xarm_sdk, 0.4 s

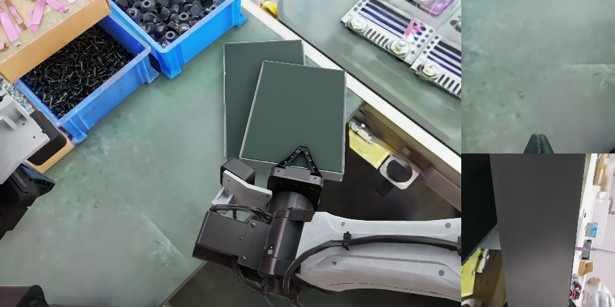R 233 -59 102, 90 -20 -38, 38 -7 92, 16. L 162 261 196, 32 -31 -89, -71 -71 0, 0. Camera -4 -1 697, 38 6 -92, 2 -100 -6
right.set_servo_cartesian([233.1, -59.3, 101.9, 112.6, 1.1, 77.7])
right.set_gripper_position(142)
left.set_servo_cartesian([161.8, 260.6, 196.0, -179.8, -26.7, -45.0])
left.set_gripper_position(0)

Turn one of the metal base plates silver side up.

right.set_servo_cartesian([238.0, -64.7, 177.7, 112.3, -20.7, 75.2])
right.set_gripper_position(0)
left.set_servo_cartesian([161.8, 260.6, 196.0, -179.8, -26.6, -45.0])
